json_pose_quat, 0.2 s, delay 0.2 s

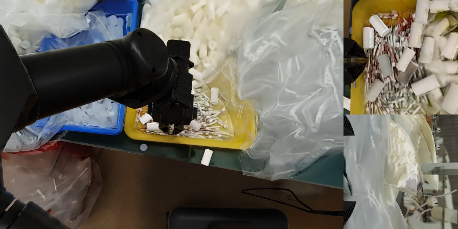R 364 -437 246, 89 37 -27, 38 -92 -1, 94. L 308 239 56, -16 2 -99, -8 -100 0, 6. Camera 175 241 780, 22 0 -97, 2 -100 1
{"right": {"position": [0.364, -0.437, 0.246], "rotation": [0.120, -0.783, -0.152, -0.591], "gripper": 0.094}, "left": {"position": [0.308, 0.239, 0.056], "rotation": [0.006, -0.996, 0.040, 0.081], "gripper": 0.006}}

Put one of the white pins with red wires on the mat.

{"left": {"position": [0.281, 0.249, 0.060], "rotation": [0.002, -0.998, 0.048, 0.036], "gripper": 0.003}}
